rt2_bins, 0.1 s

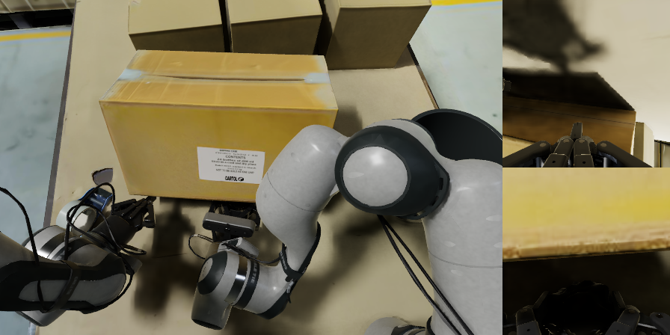R 429 -16 21, 90 -30 -32, -31 -95 0, 71. L 429 215 87, 73 -48 -49, 46 87 -17, 0. Camera 138 -9 864, 40 -5 -91, -13 -99 0

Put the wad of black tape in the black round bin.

0 118 132 131 128 128 128 163 128 128 128 128 128 128 255
